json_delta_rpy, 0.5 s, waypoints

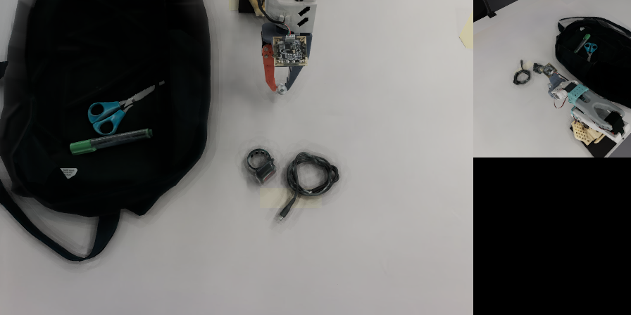R 161 2 38, 51 2 -86, -8 100 -2, 14. Camera 380 -23 534, -20 -5 -98, -6 100 -4

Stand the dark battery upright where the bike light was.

{"arm": {"position": {"x": 34.2, "y": -42.5, "z": 3.4}, "rotation": {"roll": 1.8, "pitch": -17.9, "yaw": -12.7}, "grip": 0.00}}
